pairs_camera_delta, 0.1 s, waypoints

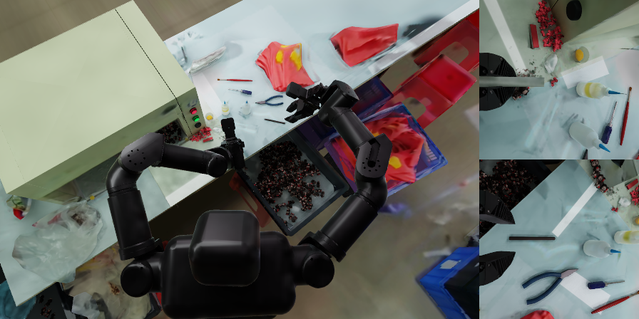R 219 -198 1141, -42 18 89, 22 -93 29, 39. L -45 -78 1131, -13 -26 96, 98 -21 7, 6. Camera 1125, 0 -30 -95

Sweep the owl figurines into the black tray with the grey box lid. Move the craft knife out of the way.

R: position x=+0 y=-1 z=+0 rotation rx=+0.0 ry=+0.0 rz=+0.3 grip=+2 | L: position x=+10 y=-1 z=+0 rotation rx=+0.1 ry=-0.3 rz=-1.5 grip=-5
